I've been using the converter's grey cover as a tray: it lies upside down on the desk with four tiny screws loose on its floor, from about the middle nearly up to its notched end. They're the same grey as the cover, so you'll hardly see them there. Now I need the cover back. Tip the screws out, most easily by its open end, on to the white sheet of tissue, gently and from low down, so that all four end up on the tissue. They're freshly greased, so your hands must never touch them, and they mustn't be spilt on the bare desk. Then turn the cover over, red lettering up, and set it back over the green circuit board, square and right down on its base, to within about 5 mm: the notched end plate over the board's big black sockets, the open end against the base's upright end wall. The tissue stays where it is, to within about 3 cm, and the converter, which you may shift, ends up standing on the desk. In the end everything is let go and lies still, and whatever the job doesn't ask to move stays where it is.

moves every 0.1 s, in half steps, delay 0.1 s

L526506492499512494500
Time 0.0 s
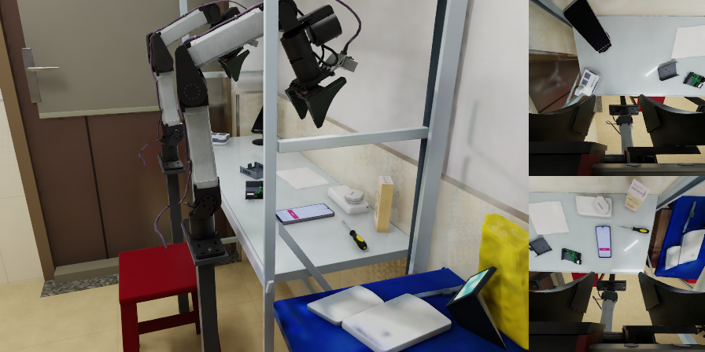C521 R529559495543589517533502406087 L472556663545588516532501405087

L552512483500524488500
L576520463502540480500
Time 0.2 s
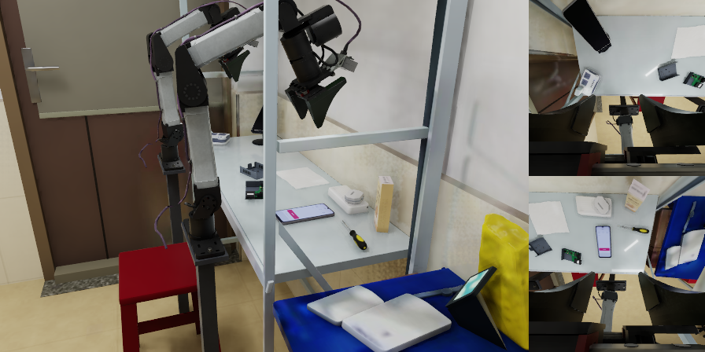C521 R529559495543589517533502406087 L474558662546588515531500405087

L593522444503554474500
L604536419503566470500
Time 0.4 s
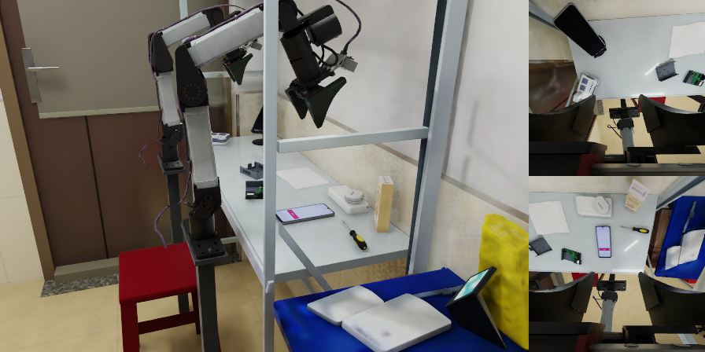C521 R529559495543589517533502406087 L480562659548587508519499402087

L609540404502574466500
L599546388500578464500
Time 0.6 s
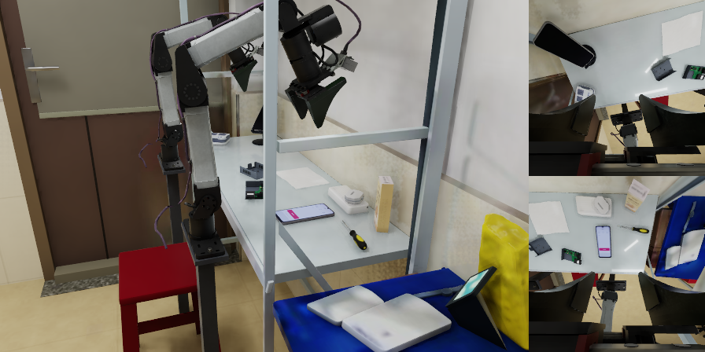C521 R529559495543589517533502406087 L485567653551586501507497400087

L593544380499578461500
L576544371499578461500
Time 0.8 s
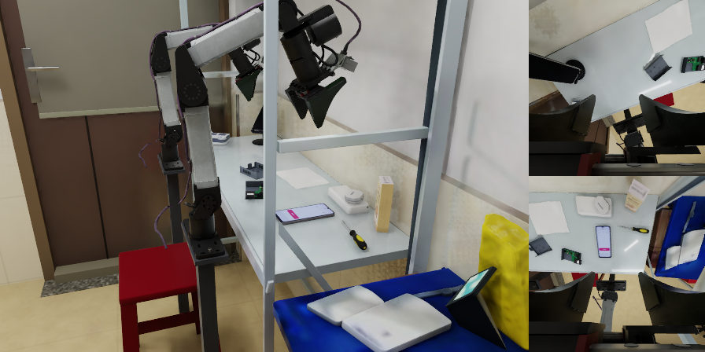C521 R529559495543589517533502406087 L492577642553584487483495402087

L567540366497578459500
L549540361495578459500
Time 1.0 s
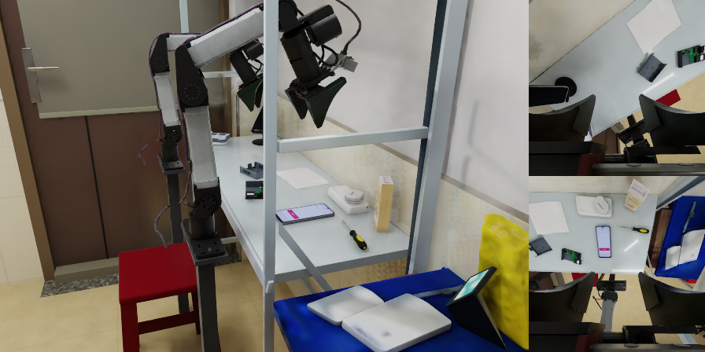C521 R529559495543589517533502406087 L496584632552582475464495407087

L536540358493576458500
L520540363491572460500
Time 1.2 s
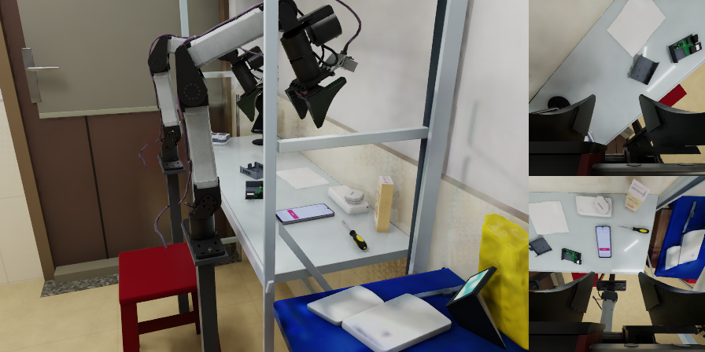C521 R529559495543589517533502406087 L497589624551579467452495413087

L509540370489568459500
L504554397490554468500
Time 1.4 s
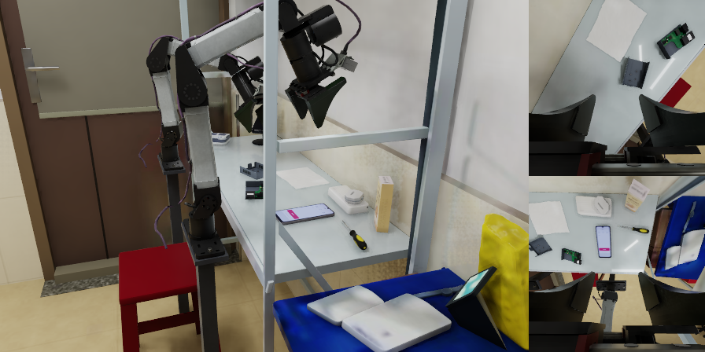C521 R529559495543589517533502406087 L496598611546576454434495425087

L503568417490544476500
L505560448493528482500
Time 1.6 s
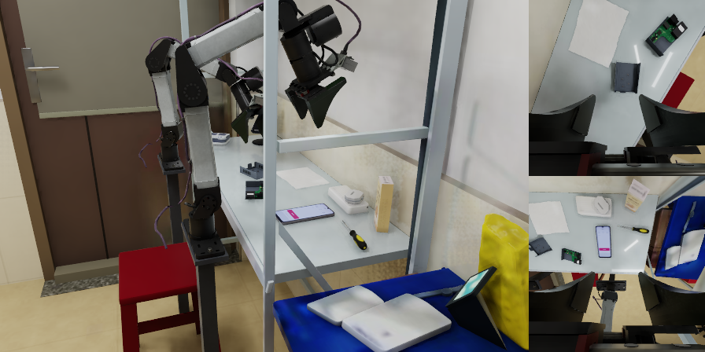C521 R529559495543589517533502406087 L494606605543574448426496433087

L510556467494518487500
L508540479496510491500
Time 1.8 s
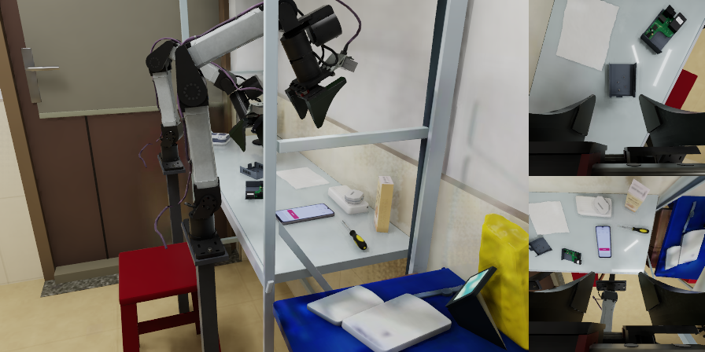C521 R529559495543589517533502406087 L493612603541573446423496436087

L507526483496508491500
L507508485495508493500
